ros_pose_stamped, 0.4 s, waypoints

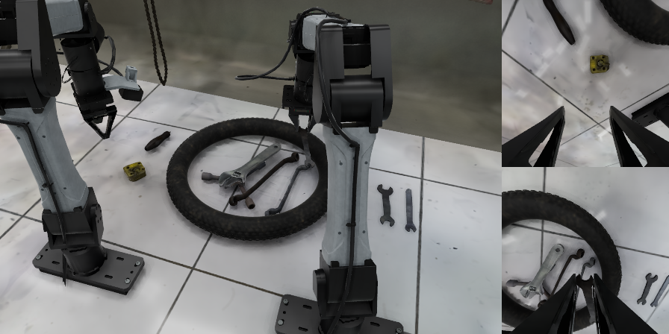R 412 -89 113, 14 3 -99, 17 -98 -1, 24. L 260 333 136, -1 0 -100, -71 -71 0, 64. Camera -339 -181 641, 72 21 -66, 28 -96 0
right_pose: {position: {x: 0.4121, y: -0.0891, z: 0.1125}, orientation: {x: -0.993, y: -0.086, z: -0.074, w: 0.010}}
right_gripper: {position: 0.0245}
left_pose: {position: {x: 0.2597, y: 0.3327, z: 0.1364}, orientation: {x: 0.923, y: -0.384, z: -0.003, w: 0.001}}
left_gripper: {position: 0.0638}

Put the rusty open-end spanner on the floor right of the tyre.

right_pose: {position: {x: 0.3852, y: -0.2183, z: 0.1118}, orientation: {x: -0.998, y: 0.064, z: -0.008, w: -0.002}}
right_gripper: {position: 0.0000}
left_pose: {position: {x: 0.2598, y: 0.3327, z: 0.1363}, orientation: {x: 0.924, y: -0.383, z: -0.003, w: 0.000}}
left_gripper: {position: 0.0636}
